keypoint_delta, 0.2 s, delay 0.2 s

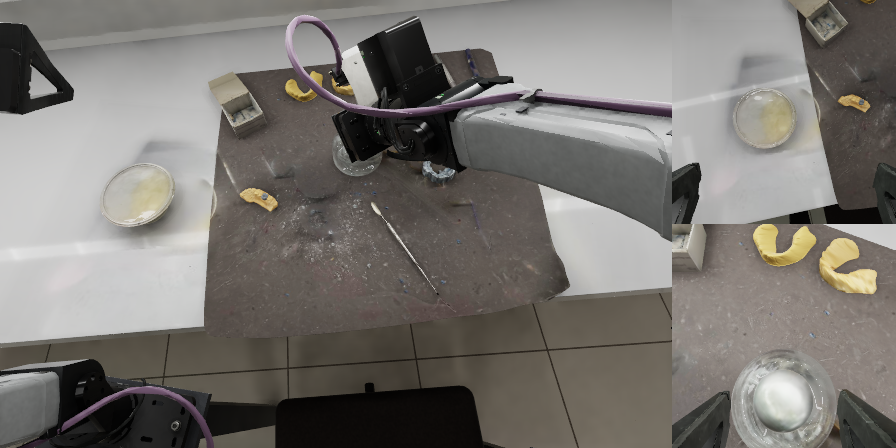R 3 469 386, -36 71 60, 86 0 52, 54. L -320 258 272, 7 89 46, 99 0 -15, 90. Camera 566, -6 90 42, 100 7 0

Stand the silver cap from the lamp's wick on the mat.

R497507505502500503495500498
